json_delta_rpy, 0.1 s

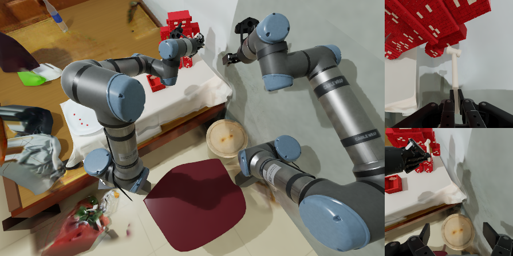R 333 -208 391, 47 4 -88, 9 -100 0, 88. L 581 -86 270, 65 -53 -54, 24 -53 81, 10. Camera -237 20 1007, 42 -3 -91, -7 -100 0

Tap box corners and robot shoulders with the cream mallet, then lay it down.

{"left": {"position": {"x": -1.6, "y": 2.2, "z": -5.1}, "rotation": {"roll": 1.3, "pitch": -0.3, "yaw": -0.8}, "grip": 0.00}}
